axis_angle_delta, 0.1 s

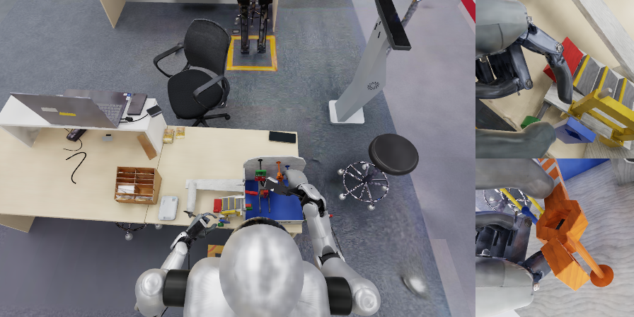R 455 -121 236, 9 32 -94, 99 6 11, 8, tips 41 133 93, 40 146 114, 15 109 55, -1 115 59, -24 114 57. L 297 177 97, 13 -94 -30, -99 -13 -3, 24, tips 41 -121 89, 43 -143 127, 17 -105 64, 1 -110 63, -23 -110 63. Camera -19 39 1316, 47 3 -88, 4 -100 -1

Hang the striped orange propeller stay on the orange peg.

right position: 0.4 0.0 0.0; rotation: 0.72 0.60 -0.35 0.2; gripper: 0.0; thumb: 0.0 -0.1 0.1; index: 0.0 0.0 0.0; ring: 0.0 0.0 0.0
left position: 0.0 0.0 0.0; rotation: 0.25 -0.90 -0.35 0.1; gripper: 2.9; thumb: 0.0 0.0 0.0; index: 0.0 0.1 0.0
